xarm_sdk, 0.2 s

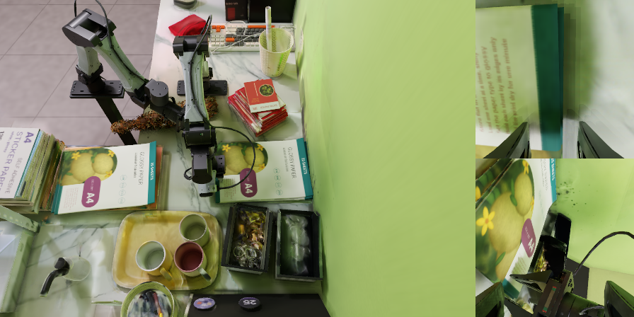R 262 237 110, 45 87 -21, 1 23 97, 71. L 406 275 28, 13 20 -97, 4 -98 -19, 35. Camera 828 345 1014, -45 0 -89, 0 100 0
right.set_servo_cartesian([261.6, 236.6, 109.9, 102.0, 5.5, 153.6])
right.set_gripper_position(616)
left.set_servo_cartesian([405.9, 275.4, 28.3, -168.7, -7.8, 1.0])
left.set_gripper_position(300)

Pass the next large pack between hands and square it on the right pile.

right.set_servo_cartesian([260.8, 236.0, 108.1, 101.9, 5.7, 153.3])
right.set_gripper_position(619)
left.set_servo_cartesian([385.8, 276.6, 23.5, -168.7, -2.8, 0.9])
left.set_gripper_position(297)
